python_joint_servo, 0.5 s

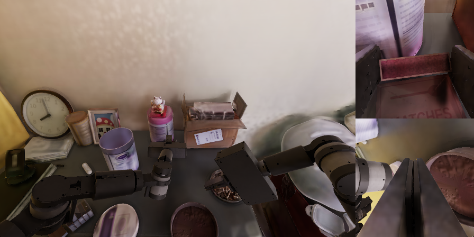R joints 143 -80 52 111 66 -90 -79, 421 -99 149, 14 73 -67, -40 -58 -71, 0. L joints 14 108 26 -44 -24 55 -101, 720 35 48, 88 -3 -47, -4 -100 -1, 49. Torso joints 171. Base. Camera 145 0 583, 83 0 -56, 0 -100 0
right.servo_j([2.504, -1.402, 0.904, 1.945, 1.148, -1.579, -1.384])
right.gripper.move(0.000)
left.servo_j([0.251, 1.881, 0.450, -0.768, -0.410, 0.954, -1.768])
left.gripper.move(0.049)
torso.move(0.171)
base.move(0.000, 0.000, 0.000)

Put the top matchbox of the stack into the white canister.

left.servo_j([0.262, 1.886, 0.460, -0.751, -0.410, 0.942, -1.774])
left.gripper.move(0.042)
